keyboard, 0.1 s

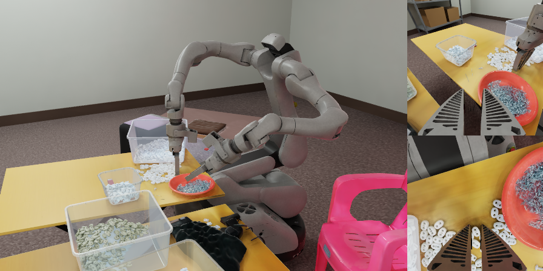R -123 806 1719, 0 100 0, 6 0 -100, 20. L -48 697 1447, -68 65 34, 45 0 89, 39. Camera 822, 0 34 94, 100 0 0

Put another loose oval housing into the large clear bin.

R> x9
